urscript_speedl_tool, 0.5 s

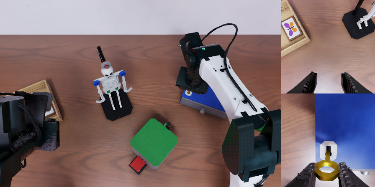R 168 707 372, 6 99 16, 94 0 -34, 27. L -241 550 183, 3 82 57, 100 0 -6, 23. Camera 803, -1 90 44, 100 1 0

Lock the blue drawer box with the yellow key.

speedl(in_tool([0.005, -0.003, 0.001, 0.20, 0.02, -1.35]), a=5) # right
rq_move(255) # right
speedl(in_tool([0.000, 0.000, 0.000, 0.00, 0.00, 0.00]), a=5) # left
rq_move(195) # left
